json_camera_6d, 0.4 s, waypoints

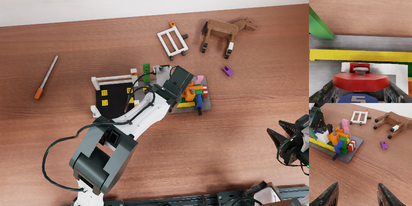R 343 71 714, -48 -57 67, 85 -50 18, 39. L 30 -46 908, -5 -21 98, 99 -13 2, 45. Camera 910, 1 -33 -94
{"right": {"position": [0.343, 0.071, 0.714], "rotation": [-0.225, -0.654, -0.722, 0.849, -0.495, 0.184], "gripper": 0.039}, "left": {"position": [0.030, -0.046, 0.908], "rotation": [-0.118, -0.970, -0.211, 0.992, -0.125, 0.022], "gripper": 0.045}}

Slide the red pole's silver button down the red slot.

{"right": {"position": [0.343, 0.070, 0.714], "rotation": [-0.225, -0.654, -0.722, 0.849, -0.495, 0.184], "gripper": 0.040}, "left": {"position": [0.028, -0.038, 0.921], "rotation": [-0.121, -0.971, -0.205, 0.991, -0.131, 0.034], "gripper": 0.032}}
